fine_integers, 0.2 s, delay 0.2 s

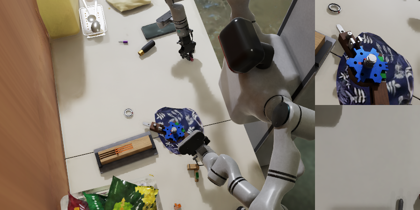R 96 -350 14, -20 33 -92, -86 -52 0, 12. L 188 83 81, 0 -61 -79, -86 -40 31, 37. Camera 436 542 1385, -9 -44 -89, -98 21 0
9602,-34995,1411,-25298,14310,5016,1192,18773,8284,8130,21963,-12630,4351,3745

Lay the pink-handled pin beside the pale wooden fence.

9879,-34047,4311,-25286,14355,4977,0,18803,8315,10457,21882,-12694,4372,3082
